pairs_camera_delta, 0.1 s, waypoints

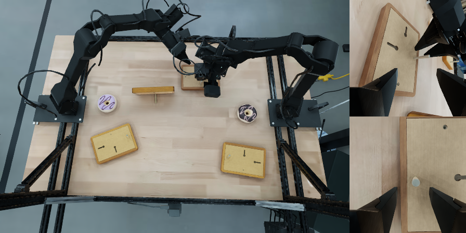R 134 -148 923, -25 29 93, 2 -95 30, 38. L 54 -236 907, 66 67 33, 10 36 -93, 47. Camera 884, -1 -30 -95

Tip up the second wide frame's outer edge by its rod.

R: position x=-3 y=+0 z=-1 grip=+1 | L: position x=+1 y=-2 z=-1 rotation rx=-0.3 ry=+1.0 rz=+0.3 grip=+1
